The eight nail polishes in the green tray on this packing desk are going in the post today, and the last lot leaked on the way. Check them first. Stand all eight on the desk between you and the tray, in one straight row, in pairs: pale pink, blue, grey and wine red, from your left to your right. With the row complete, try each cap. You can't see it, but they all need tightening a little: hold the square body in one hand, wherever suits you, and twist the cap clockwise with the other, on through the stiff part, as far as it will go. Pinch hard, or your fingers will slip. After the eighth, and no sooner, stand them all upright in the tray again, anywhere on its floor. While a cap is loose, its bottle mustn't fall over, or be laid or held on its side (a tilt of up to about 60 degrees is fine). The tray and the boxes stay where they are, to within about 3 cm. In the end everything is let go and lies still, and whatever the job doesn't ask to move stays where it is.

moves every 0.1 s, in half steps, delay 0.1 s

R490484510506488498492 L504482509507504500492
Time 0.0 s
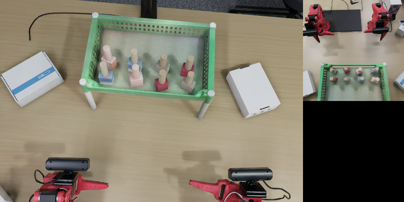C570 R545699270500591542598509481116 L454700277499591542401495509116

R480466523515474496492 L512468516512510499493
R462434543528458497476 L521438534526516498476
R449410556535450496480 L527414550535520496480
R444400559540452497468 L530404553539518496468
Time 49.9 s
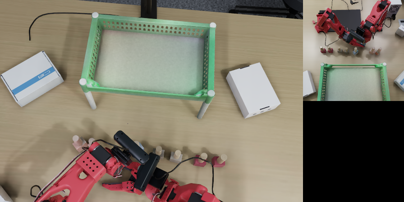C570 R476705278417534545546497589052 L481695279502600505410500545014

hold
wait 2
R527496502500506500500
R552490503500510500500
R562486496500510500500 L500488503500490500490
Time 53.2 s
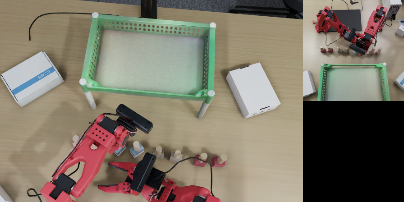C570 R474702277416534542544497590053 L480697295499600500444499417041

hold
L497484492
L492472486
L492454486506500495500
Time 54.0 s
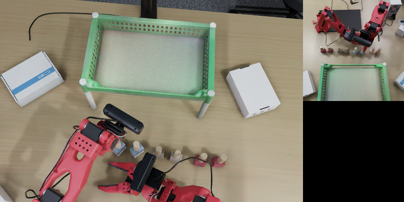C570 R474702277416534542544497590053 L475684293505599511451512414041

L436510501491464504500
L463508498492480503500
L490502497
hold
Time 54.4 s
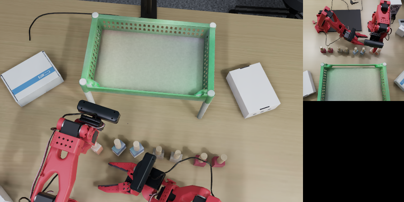C570 R474702277416534542544497590053 L465685294502600509468509406041

hold
hold
hold
hold
hold
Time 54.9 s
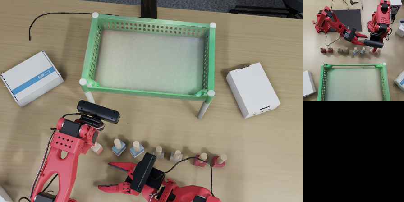C570 R474702277416534542544497590053 L465685294501600508468508406041

hold
L500516500496500501500
L500534500492500503500
L501546504492500503500
L503552508491500502500
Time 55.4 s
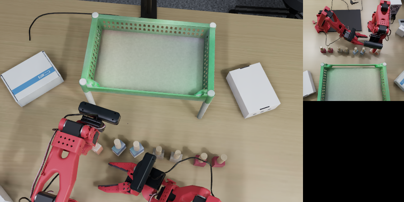C570 R474702277416534542544497590053 L465689294500600505468505405041

L503536510
L504520509
L503510508500500500460
L501504504500500500460
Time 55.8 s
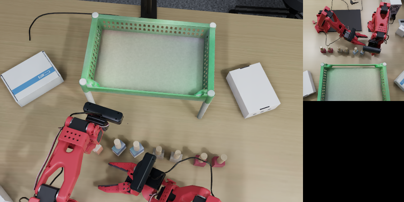C570 R474702277416534542544497590053 L465696295499600500468500405028

L501504502500500500472
L501504502500500500485
L501502502500500500485
L502502503502500499485
L502490489500502500490
L501478474
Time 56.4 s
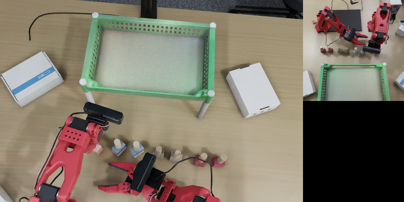C570 R474702277416534542544497590053 L465696295499600501468500405016

L495486444502502499490
L492502416503504500490
R484504505 L495518444
R470508510 L498522481
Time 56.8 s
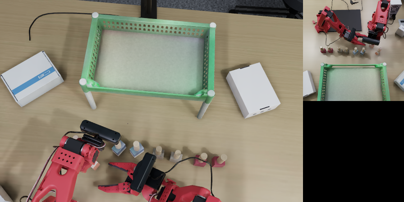C570 R474702277416535542544497590053 L463695283499600500467500405016

R452508513501496502496 L502510499
R441510514 L503504498
R454506505501496504490 L500504497
R471498494501494504492
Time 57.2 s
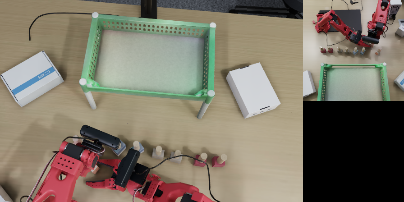C570 R465705279415535540541496591049 L463696282499600502467502405016

R486500495500498500460 L503504498
R493500498500498500460 L502504499
R495498496501498502470
R496498495501498502480
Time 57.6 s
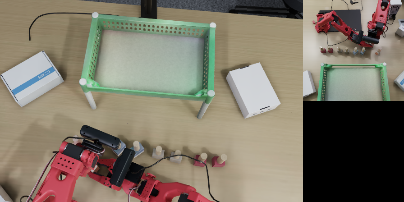C570 R463705279415535539541496591021 L463696283499600502468502405016

R496498495501498502480
R495498496500498503480
R495498496
R496500495
R498500497
R498500497
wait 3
L502504499498520501490
L502504499498538501490
L500506497498558501490
L500506497498572501490
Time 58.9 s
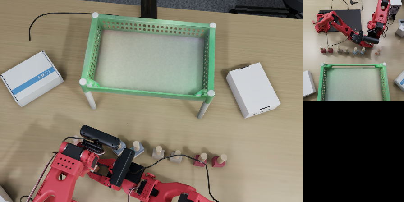C570 R463705279415535539541497591021 L464696283500600503444502417016

L500506497498574501490
L500506497498572501490
L500506497498574501490
L500500500500500500490
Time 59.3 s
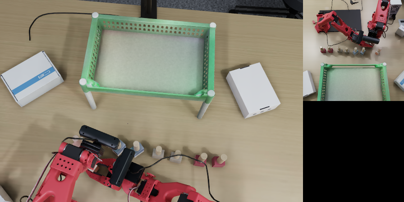C570 R462705280415535539541497591021 L465696282500600504412502453016

L500500500500500500490
L500502500500522500490
L500502500500510500490
hold
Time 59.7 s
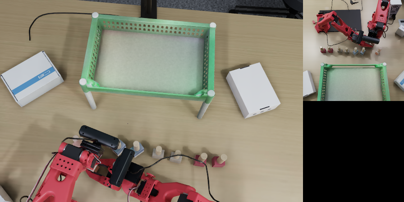C570 R462705279415535539541497591020 L465696282500600504409502458016

hold
L500502497498538501490
L500500497498570501490
R500498500500500500535 L500500500498542501490
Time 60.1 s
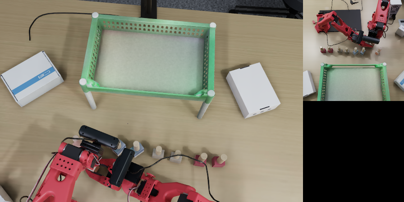C570 R462705279415535539541497591020 L466696282500600504401501484016

R500498500500500500535 L500500500500508500490
R500498500500500500528
R500500500500500500509
hold
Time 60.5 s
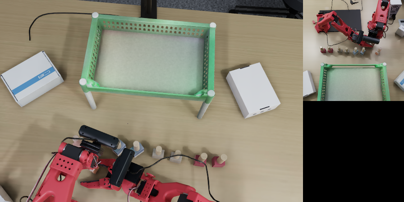C570 R462705279415535539541497591052 L466696282500600504401501489016

hold
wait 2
R525494504500504500500
R552488506500508500500
R563490500499508498500 L500488503500492500490
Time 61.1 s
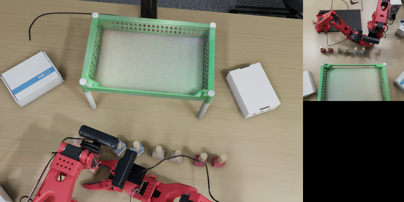C570 R465705278415535539541497591053 L466696282500600504401501489016

R566490498500508497500 L499476506500484500490
R541494504500508497500 L501480522499448498490
R518500514499506498500 L504486539502416499490
R508500517500506500500 L502492543502410499490
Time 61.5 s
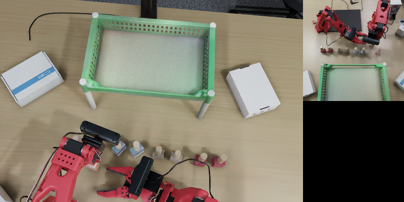C570 R473703274415536539541497591053 L466695285499600502407500464016

R508498517501506502500 L502492546502408499490
R485498516501502502500 L501496544502410499490
R462498516501498502500 L501500544504412499490
R451500512 L499506528503446500490
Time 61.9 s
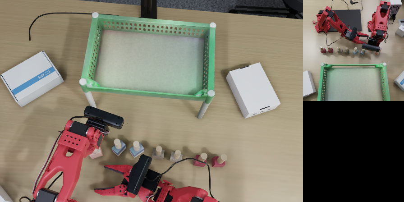C570 R471702276415534540541497591053 L466695293498600499451498413016

R452502513499498498500 L499508516506480498490
R474500509 L498504507504490499490
R496502508 L497500502
R504504505
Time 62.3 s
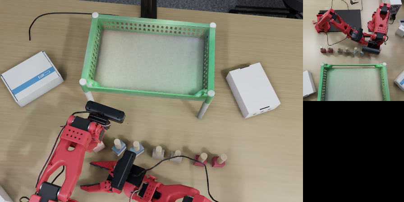C570 R463702277414533538539497592053 L466696296500600503465502407016

R504504505 L496500501
R504504505 L496500501
R504504505
R504504505
R504502505
R502502503
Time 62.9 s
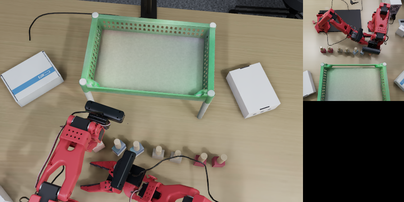C570 R463702277414534538539497592053 L466696296500600503466502406016

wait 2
L499500498498500501527
L500500500498500501527
L502500499500500500522
L503496500504500499506
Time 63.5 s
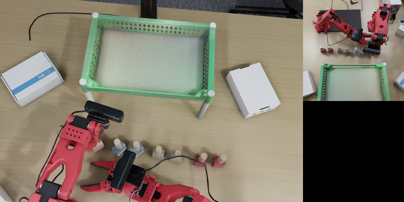C570 R463702277414534538539497592053 L465697296499600500467500406041

L503496500
hold
hold
L498484494
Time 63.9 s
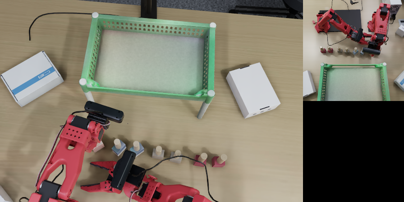C570 R463702277414534538539497592053 L465697296499600500467500406042

L495472486
L495454484504500499500
L498440487508500497500
L482458499510488497500
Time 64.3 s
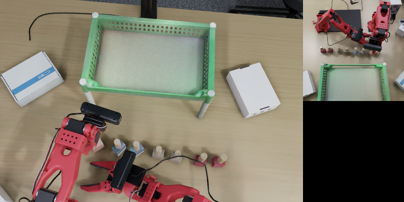C570 R463702277414534538539497592053 L464690293500600503467503406042

L462482506509478498500
L453496508502472499500
L456502505497472500500
L476504501497484500500
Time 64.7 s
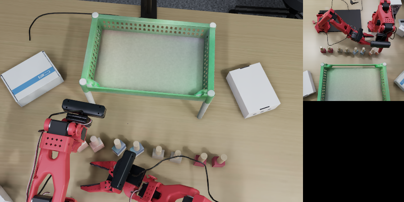C570 R463702277414534538539497592053 L457685295500600510483510402042

L492502499
hold
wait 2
L499520498493500500500
L499536498488500501500
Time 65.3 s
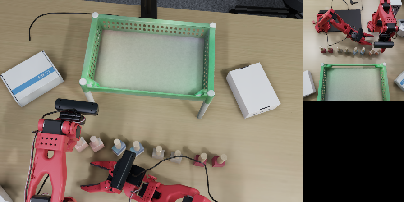C570 R463702277414534538539497592053 L455686295500600508487508401042

L499544506490500500500
L500548510491500502500
L500534510
L500520507
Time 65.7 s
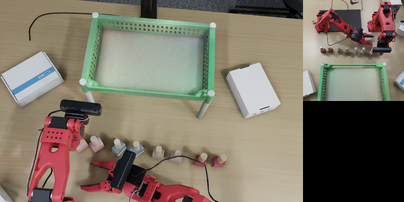C570 R463702277414534538539497592053 L455695296499600501487501401042

L499508506500500500460
L500504503500500500460
L500502503500500500472
L498502501500500500485
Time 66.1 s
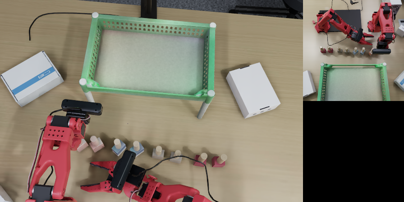C570 R463702277414534538539497592053 L455696297499600501487501401016

L498502501500500500485
L500502503500500500485
L497488490500494500490
L494478475500486500490
L487486440500470500490
L482500416501456502490
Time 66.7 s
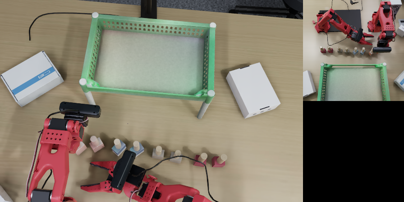C570 R463702277414534538539497592053 L454694291499600503499503400016

R485504506 L488516441496472501490
R471508512 L497522480497492500490
R454506515501498502496 L499512496
R441506514 L499506496
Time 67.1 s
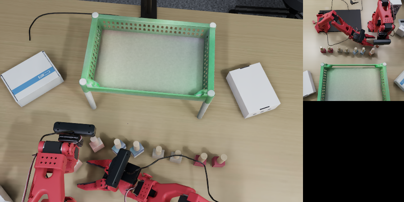C570 R459704279415536538539497592053 L452696284499600502512502401016

R455500504502496503490 L500504497
R468492491504494505492 L499504496
R482492489501496504460 L499504496
R489492488501496504460 L502504496
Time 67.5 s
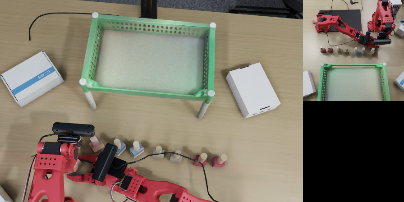C570 R453706282415536538539496592037 L452696284499600503513503401016

R493494488501496502470 L500504497
R493494488501496502470 L500502497
R493492488502496503470
R493496488
R494498489
R496496491
R494496492
R497498492
R496498495
R498500494
R496498495
R498500497
R498498497
R498498497
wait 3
L500504497500518500490
L502504499500536500490
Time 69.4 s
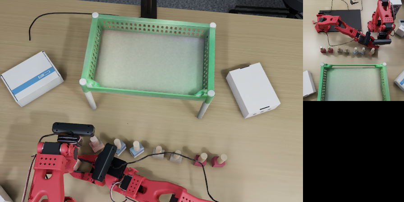C570 R452706282414536537539496592031 L452696284499600503511503401016

L502504499498558501490
L503504500498574501490
L503506498498578501490
L500500500500500500490
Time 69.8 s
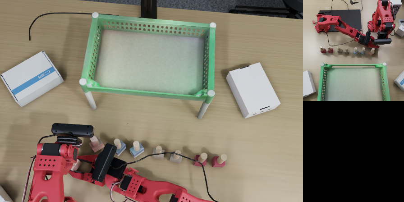C570 R452706282414536537539496592031 L452696284499600503468503405016

L500500500500500500490
L500502500500522500490
L500500500500510500490
hold
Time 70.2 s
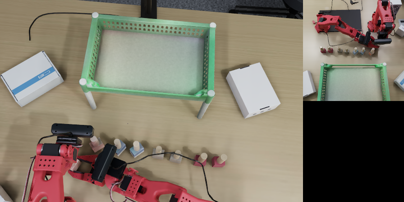C570 R452706282414536537539496592031 L452696284499600504462503407016

hold
L502500499500522500490
L502502499500540500490
L500500500500500500490
L500500500500500500490
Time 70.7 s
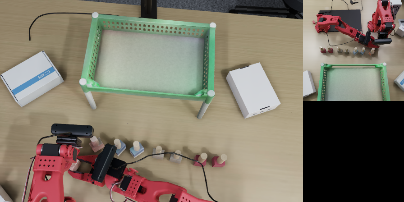C570 R452706281414536537538496592031 L453696284499600504452503412016

L500500500500512500490
L500500500500508500490
hold
hold
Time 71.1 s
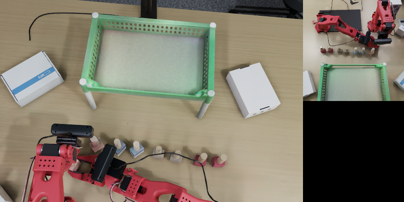C570 R452706281414536537538496592031 L453696284499600504451502413016

L500500500500528500490
L502500499500552500490
L502500499500558500490
L500500500500558500490
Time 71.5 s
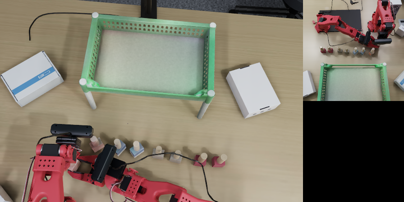C570 R452706281414536537538496592031 L453696284499600503429501430017

R500498500500500500524 L501500502500536500490
R501500502500500500524 L501500502500510500490
R501502502499500498520
R501500502500500500505
